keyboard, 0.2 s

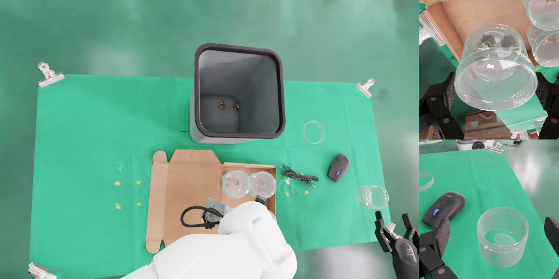R 750 730 -79, 9 32 94, 100 1 -10, 97. L 263 688 -94, 35 94 -7, 34 -6 94, 83. Camera 850, 21 96 18, 98 -21 0

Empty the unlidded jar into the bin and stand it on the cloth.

R> a12 r9 w2 q5 l1 L> d2 r3 w3 e1 l1 x17
